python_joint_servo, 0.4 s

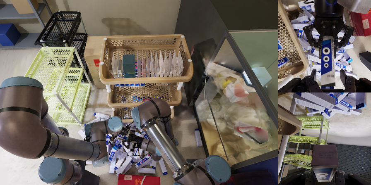R joints 122 -3 119 -285 -54 -14, 263 114 -90, 37 92 -15, -92 36 -13, 41. L joints 15 -81 147 -151 -77 -145, 265 143 -23, 20 14 -97, -93 35 -14, 60. Camera -114 -22 1028, 56 0 -83, -1 -100 -1
right.servo_j([2.121, -0.055, 2.074, -4.966, -0.943, -0.236])
right.gripper.move(0.041)
left.servo_j([0.258, -1.414, 2.569, -2.643, -1.345, -2.530])
left.gripper.move(0.060)

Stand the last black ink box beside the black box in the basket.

right.gripper.move(0.000)
left.servo_j([0.277, -1.276, 2.583, -2.795, -1.337, -2.511])
left.gripper.move(0.059)
